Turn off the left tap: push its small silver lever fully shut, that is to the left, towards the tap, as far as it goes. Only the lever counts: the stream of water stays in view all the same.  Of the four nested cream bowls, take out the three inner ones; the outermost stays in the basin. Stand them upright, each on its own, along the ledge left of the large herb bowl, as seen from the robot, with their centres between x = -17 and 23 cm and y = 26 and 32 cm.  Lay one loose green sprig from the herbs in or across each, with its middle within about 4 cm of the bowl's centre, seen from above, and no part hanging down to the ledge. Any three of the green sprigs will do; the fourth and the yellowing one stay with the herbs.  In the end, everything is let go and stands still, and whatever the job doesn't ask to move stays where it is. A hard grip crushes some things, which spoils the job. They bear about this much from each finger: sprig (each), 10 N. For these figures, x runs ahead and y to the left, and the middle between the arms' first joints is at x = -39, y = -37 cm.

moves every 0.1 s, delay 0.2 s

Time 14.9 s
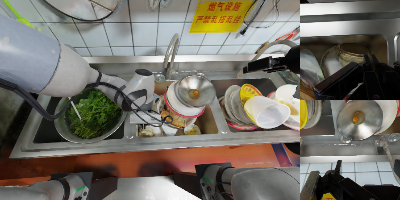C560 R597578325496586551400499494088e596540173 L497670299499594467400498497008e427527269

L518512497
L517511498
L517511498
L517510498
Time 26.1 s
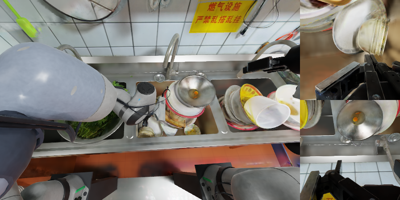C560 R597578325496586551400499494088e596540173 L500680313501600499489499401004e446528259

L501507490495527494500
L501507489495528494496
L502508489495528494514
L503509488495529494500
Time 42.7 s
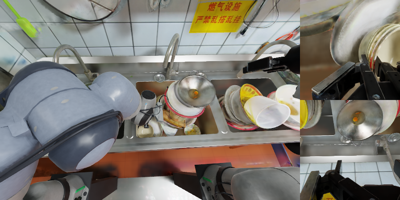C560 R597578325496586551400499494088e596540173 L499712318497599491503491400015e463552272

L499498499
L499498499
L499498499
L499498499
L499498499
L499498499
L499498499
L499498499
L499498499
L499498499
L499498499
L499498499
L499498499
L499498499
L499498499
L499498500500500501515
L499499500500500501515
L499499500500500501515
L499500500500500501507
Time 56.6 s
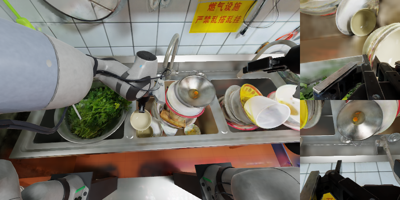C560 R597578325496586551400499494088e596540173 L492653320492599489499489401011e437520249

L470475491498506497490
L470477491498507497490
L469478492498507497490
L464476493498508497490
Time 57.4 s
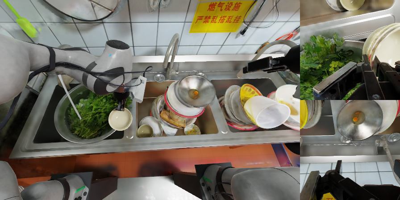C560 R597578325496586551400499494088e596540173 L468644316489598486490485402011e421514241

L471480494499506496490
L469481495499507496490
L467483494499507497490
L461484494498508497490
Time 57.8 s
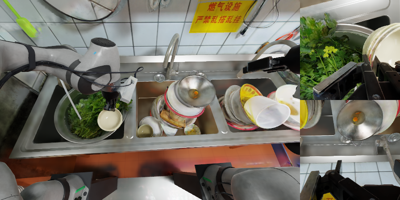C560 R597578325496586551400499494088e596540173 L455642315488598484485482403011e414513237

L470484495499507497490
L468485496499507496490
L467486495499508497490
L461487495499508497490
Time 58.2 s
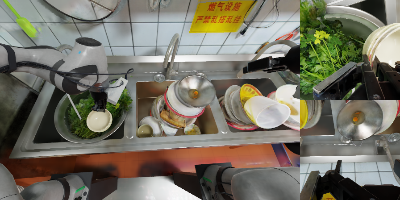C560 R597578325496586551400499494088e596540173 L443642313487598482479480404011e409512234

L469487496499507497490
L468487496500507497490
L466487496500507497490
L461487496499508497490
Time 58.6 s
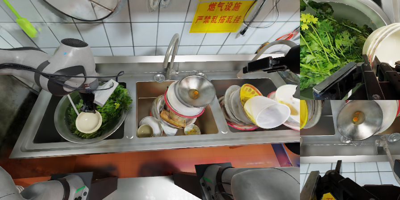C560 R597578325496586551400499494088e596540173 L431642311485597481474477406011e405512231

L469487497499507497490
L467487497500507497490
L465487498500507497490
L460487497500508497490
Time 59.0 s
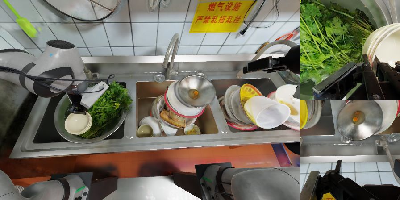C560 R597578325496586551400499494088e596540173 L421643310483596480469475408011e402512228

L468487498500506497490
L466487497500507497490
L465488496500507497490
L459488496500508498490
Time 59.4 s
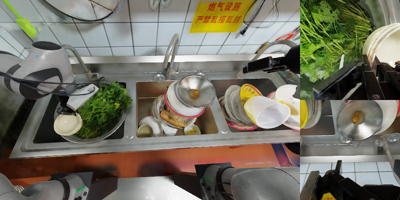C560 R597578325496586551400499494088e596540173 L409643308482596479464473410011e400513225

L468488497500506497490
L466488496500506497490
L465488495501506497490
L459489494501506498490
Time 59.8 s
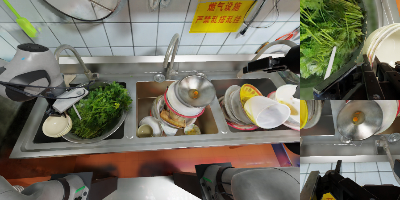C560 R597578325496586551400499494088e596540173 L396644306481595477459471414011e398513223

L467488496502505498490
L466489495502504497490
L465490495502505497490
L460491494502505498490
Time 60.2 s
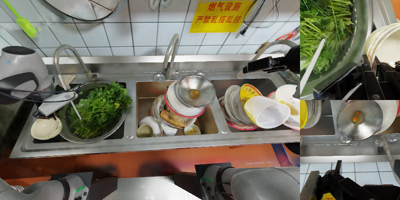C560 R597578325496586551400499494088e596540173 L386644303479595476456469416011e396513220

L467491497503504498490
L466491496503504497490
L464491496503505497490
L459491494503505498490
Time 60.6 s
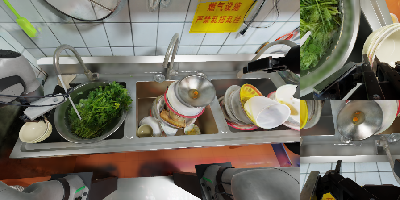C560 R597578325496586551400499494088e596540173 L374645298478594475454467418011e395514218

L466491497504504498490
L465491496504504498490
L463492496503504498490
L457492494503505499490
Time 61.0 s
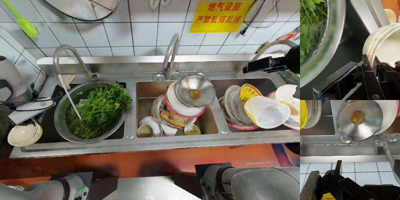C560 R597578325496586551400499494088e596540173 L363646295478594475451467419011e394514216

L464491497503504499490
L461494498503504499490
L461497499503504499490
L460499500502504500490
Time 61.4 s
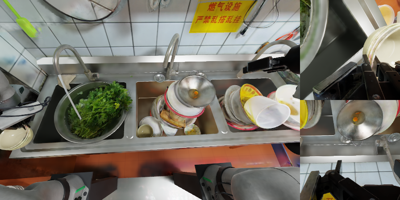C560 R597578325496586551400499494088e596540173 L354647291478594475449467421011e394514215

L464498501502503501490
L468501504
L472503508
L474504509
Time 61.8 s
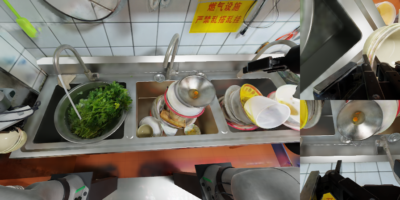C560 R597578325496586551400499494088e596540173 L346649288480595477446470421011e393514215

L475503509
L476502510
L477500510
L478499511
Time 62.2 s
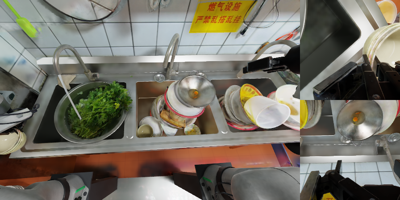C560 R597578325496586551400499494088e596540173 L343653287479595478446470421011e394514219

L478498511
L479497511
L482495512
L484493512
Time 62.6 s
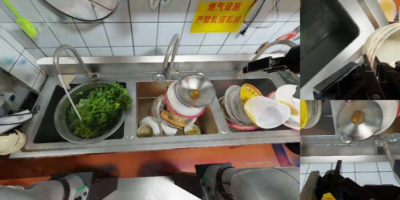C560 R597578325496586551400499494088e596540173 L341656287478595477446469422011e394514224

L486492513
L487491513
L487491513
L488491513
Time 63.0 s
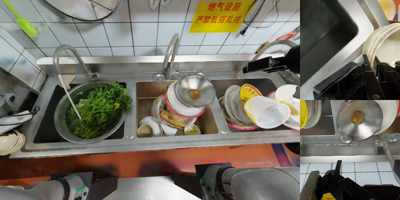C560 R597578325496586551400499494088e596540173 L340656287478595477446468422011e395513225

L489492511
L493495507
L497499503
L501501501
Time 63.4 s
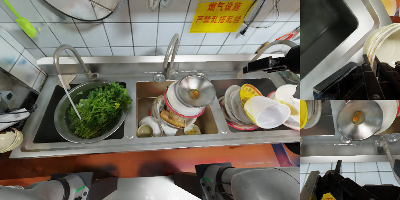C560 R597578325496586551400499494088e596540173 L337654290477595479445469422011e395513226

L503501500
L503501500
L503500500
L503500500
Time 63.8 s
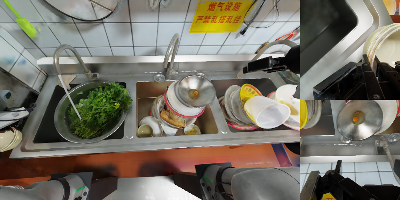C560 R597578325496586551400499494088e596540173 L336654290477595478446469422011e395513227

L502500500
L502500500
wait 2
L502506499
L503511499
L503515499
L501516498
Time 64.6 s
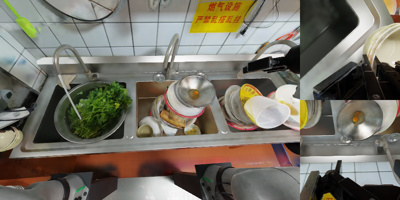C560 R597578325496586551400499494088e596540173 L337654290477595478445469422011e395513228

L499515498
L498514498
L498510499
L498510499
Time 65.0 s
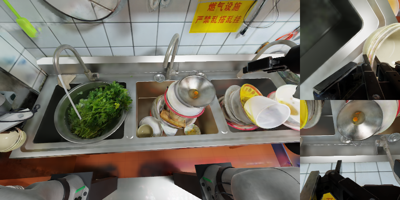C560 R597578325496586551400499494088e596540173 L338658290478595479446470422011e396514232

L498510499
L499508500
L499506499
L499504499
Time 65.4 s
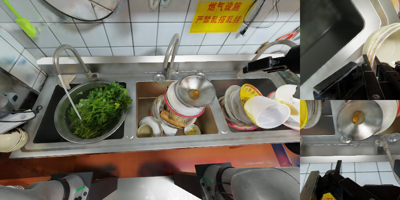C560 R597578325496586551400499494088e596540173 L338661290477595478446469422011e397514236

L500503499
L500502499
L500502499
L500502499
L500502499
L500502499
L499502499
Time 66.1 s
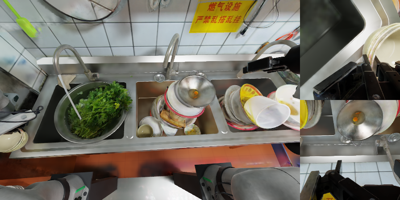C560 R597578325496586551400499494088e596540173 L338661290477595478446469422011e397514237

L499502499
L499502499
hold
hold
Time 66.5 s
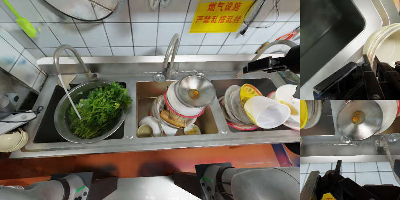C560 R597578325496586551400499494088e596540173 L337661290477595478446469422011e397514238

hold
hold
hold
hold
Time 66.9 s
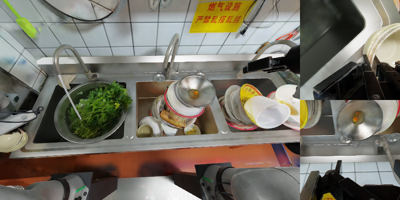C560 R597578325496586551400499494088e596540173 L337662290477595478446469422011e397514239

L501499500499500500514
L501499500499500500513
L501499500499500500513
L501499500499500500505
hold
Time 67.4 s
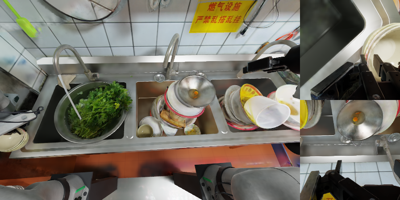C560 R597578325496586551400499494088e596540173 L337662290477595478446469422025e397514239

hold
hold
hold
L499498501
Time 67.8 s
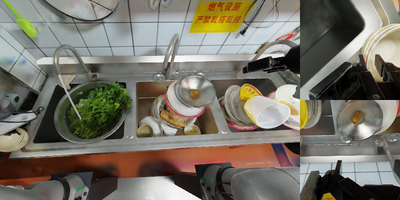C560 R597578325496586551400499494088e596540173 L338662290477595477446468422025e397514239

L499498501
L499498501
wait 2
L501496501
L502493501
L502493501
L502494501
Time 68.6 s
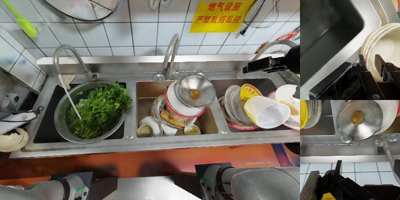C560 R597578325496586551400499494088e596540173 L337661290477594477446468423025e397514239

L503495501
L503495500
L503496500502500499476
L503496501502500499476
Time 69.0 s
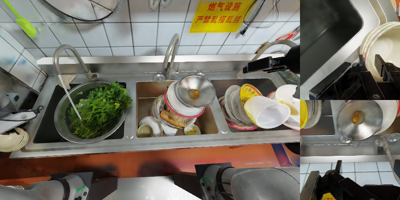C560 R597578325496586551400499494088e596540173 L337661290477594476446467423025e397514239

L503496500502500499476
L503497499502500499493
L502499498501500500494
L501500498501500500494
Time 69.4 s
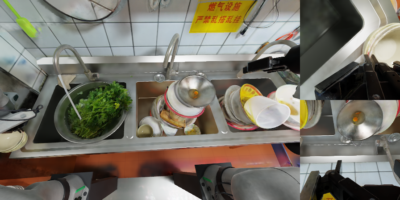C560 R597578325496586551400499494088e596540173 L337660291477595477446468422006e397514237

L499501497500500501494
L498501498
L498501499
hold
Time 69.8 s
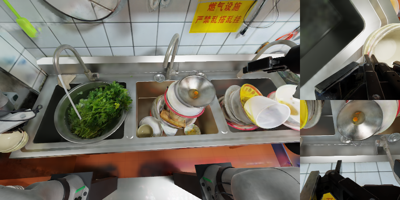C560 R597578325496586551400499494088e596540173 L338660290478595478445469422006e397514235

hold
hold
hold
hold
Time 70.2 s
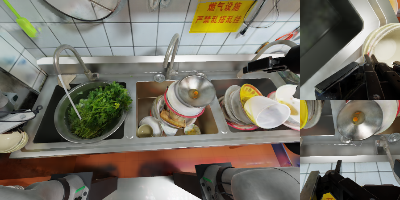C560 R597578325496586551400499494088e596540173 L338660290477595477446469422006e397514235

hold
L499501501500500500516
L499501501500500500516
L499501501500500500516
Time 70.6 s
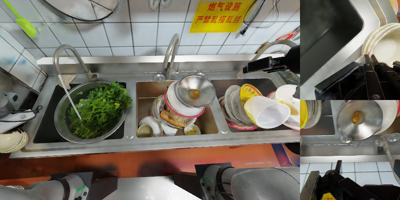C560 R597578325496586551400499494088e596540173 L338660290477595477446469422006e397514235

L499501501500500500506
hold
hold
hold
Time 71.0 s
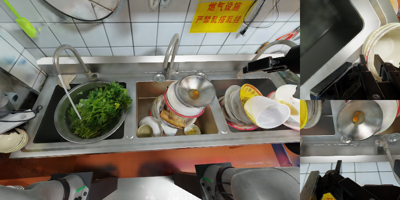C560 R597578325496586551400499494088e596540173 L338660290477595478446469422022e397514236

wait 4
L499503499
L499505499
L499505499
L500504499
L500503499500500499478
L501502500500500499478
L501501500500500499479
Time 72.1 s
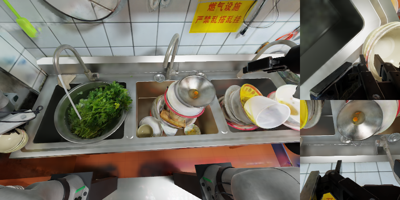C560 R597578325496586551400499494088e596540173 L337661290477595478446468422022e397514237

L501501500500500499493
L501501500500500499493
L501501500500500499493
hold
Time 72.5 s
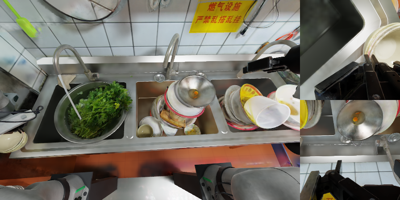C560 R597578325496586551400499494088e596540173 L337661290477595478446469422007e397514237

hold
hold
hold
hold
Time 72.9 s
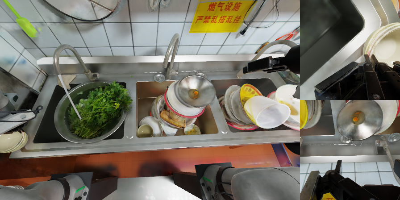C560 R597578325496586551400499494088e596540173 L337661290477595478446469422007e397514237

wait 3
L501497500
L501493500
L501483500
L501472500
L502461500
L501450501
L498456501
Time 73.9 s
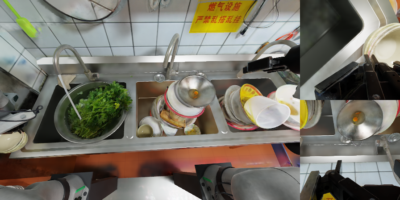C560 R597578325496586551400499494088e596540173 L338659290478594475446467423007e397514234

L496465500503500501494
L494475498503500502494
L494483496501501503494
L494486496500501503494
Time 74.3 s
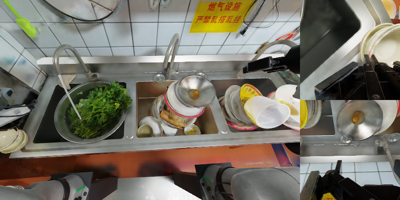C560 R597578325496586551400499494088e596540173 L339651291480595477446470421007e395513226

L495487496500502503494
L495488498
L497489500
L499492501
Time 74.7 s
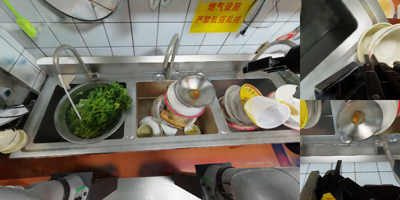C560 R597578325496586551400499494088e596540173 L338650290478595476445468423007e395513223

L501496501
hold
L502503500
L501504499
